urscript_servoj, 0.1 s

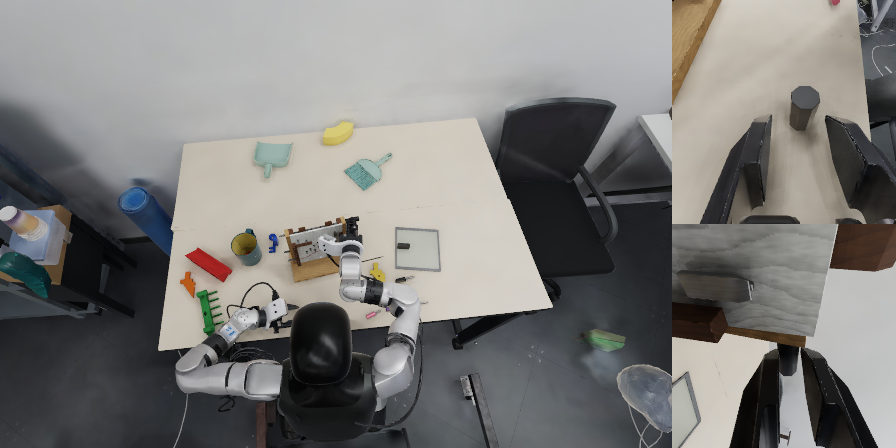R joints -77 -32 65 -10 -62 80 57, 418 -73 203, 96 -8 -26, 27 4 96, 14. L joints -17 78 -41 -13 -42 -10 -37, 204 98 29, 21 -84 -50, -97 -23 -1, 36. Camera -85 -32 1110, 48 0 -88, -3 -100 -2
servoj([-1.3512, -0.5563, 1.1270, -0.1809, -1.0740, 1.3972, 0.9910]) # right
rq_move(214) # right
servoj([-0.3019, 1.3579, -0.7240, -0.2266, -0.7368, -0.1818, -0.6506]) # left
rq_move(147) # left

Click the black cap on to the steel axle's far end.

rq_move(255) # right
servoj([-0.3320, 1.3138, -0.7446, -0.2402, -0.7136, -0.1312, -0.6284]) # left
rq_move(157) # left
